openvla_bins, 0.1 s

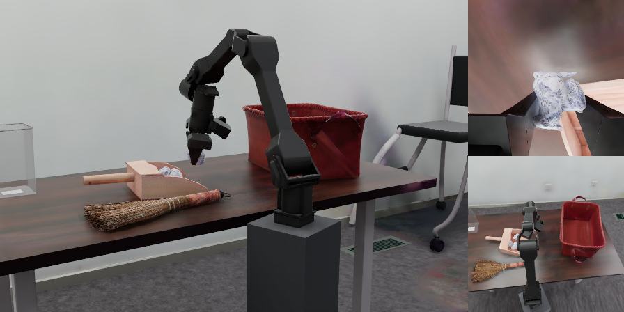R -111 5 1466, -18 93 33, 11 35 -93, 33. Camera 338, 0 -98 -19

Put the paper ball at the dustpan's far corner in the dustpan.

126 131 116 129 115 127 0
